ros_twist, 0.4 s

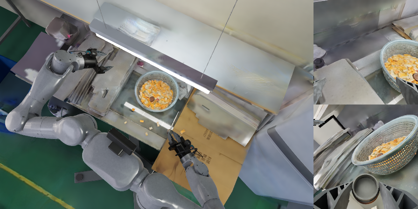R 278 -89 148, 37 90 -22, 66 -43 -62, 30. L 352 397 287, 74 -32 -60, -39 -92 2, 83. Camera 45 -164 1373, 24 18 -95, 62 -79 1

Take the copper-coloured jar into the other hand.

right_twist: {linear: {x: 0.037, y: 0.033, z: 0.114}, angular: {x: 0.65, y: 0.21, z: -0.04}}
right_gripper: {position: 0.000}
left_twist: {linear: {x: 0.000, y: 0.000, z: 0.000}, angular: {x: 0.00, y: 0.00, z: 0.00}}
left_gripper: {position: 0.083}
